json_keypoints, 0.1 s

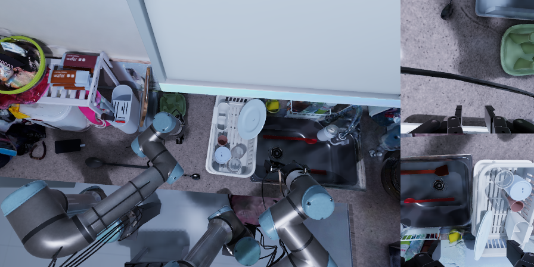R 377 -357 614, 46 3 -89, -2 100 2, 88. L 489 53 404, 16 -14 -98, 98 15 14, 34. Camera 231 -67 1472, 23 3 -97, 14 -99 0
{"right": {"points": [320.9, -360.2, 720.7, 377.6, -410.6, 613.3, 375.5, -303.1, 615.5]}, "left": {"points": [469.5, 70.2, 521.4, 515.7, 57.3, 408.1, 462.4, 49.1, 400.4]}}

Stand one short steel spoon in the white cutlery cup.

{"left": {"points": [469.8, 113.5, 473.7, 509.0, 118.2, 357.1, 456.0, 107.3, 351.6]}}
